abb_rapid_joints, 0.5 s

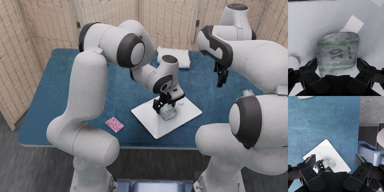R joints -1 -41 -1 -154 0 113 46, 332 -260 306, 2 0 -100, -100 4 -2, 85. L joints -25 25 -11 -132 11 156 59, 414 -63 15, 0 0 -100, -53 85 0, 85. Camera -523 48 1098, 69 0 -73, 0 -100 0
T_ROB_R: MoveAbsJ [-0.9,-41.5,-1.1,-153.7,-0.4,113.3,45.9], vmax, fine, tool0;
T_ROB_R: g_MoveTo 84.9;
T_ROB_L: MoveAbsJ [-25.0,24.8,-10.6,-132.5,10.8,156.4,58.6], vmax, fine, tool0;
T_ROB_L: g_MoveTo 85.0;

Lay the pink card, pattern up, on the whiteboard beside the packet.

T_ROB_L: MoveAbsJ [-20.6,13.2,-12.1,-141.3,6.7,153.9,62.2], vmax, fine, tool0;
T_ROB_L: g_MoveTo 84.1;
